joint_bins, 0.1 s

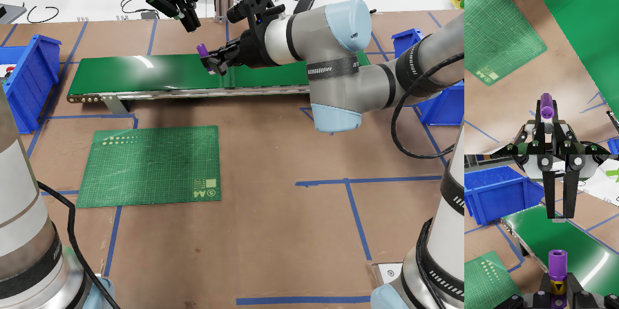R joints 103 -73 130 -200 -53 -24, 495 40 202, 49 71 -50, 82 -57 0, 18. L joints -96 -107 -82 -97 64 -57, 516 69 269, -28 -41 -87, 82 -57 0, 10. Camera -131 18 631, 65 -2 -76, -5 -100 -1

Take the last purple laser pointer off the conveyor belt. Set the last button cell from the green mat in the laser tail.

128 128 128 128 128 128 1 127 129 126 132 130 126 0
